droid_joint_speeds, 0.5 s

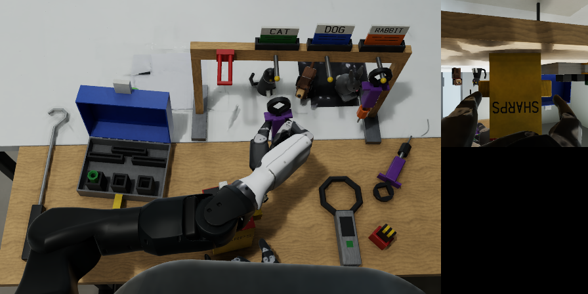R joints -29 -35 72 -27 -130 -3 1, 309 10 57, 90 29 -33, -30 95 1, 86, tips 5 84 162, 3 185 171, 0 109 113, -18 110 112, -34 114 112. L joints -57 19 -69 -8 122 -9 -36, 511 -45 169, 94 15 -30, 17 -98 4, 22, tips 15 95 167, 16 141 173, 13 100 115, 31 105 113, 47 106 109. Camera 103 25 872, 45 3 -89, 7 -100 0

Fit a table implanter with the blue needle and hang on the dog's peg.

[0.00, 0.00, 0.00, 0.00, 0.00, 0.00, 0.00, 0.06, 0.000, 0.000, 0.000, 0.000, 0.000, 0.000, 0.000, 0.000, 0.000, 0.000, 0.000, 0.000, 0.000, 0.000, 0.000, -0.19, -0.27, -0.12, 0.41, -0.05, 0.08, -0.03, 1.00, 0.000, 0.000, 0.000, 0.000, 0.000, 0.000, 0.000, 0.000, 0.000, 0.000, 0.000, 0.000, 0.000, 0.000, 0.000]
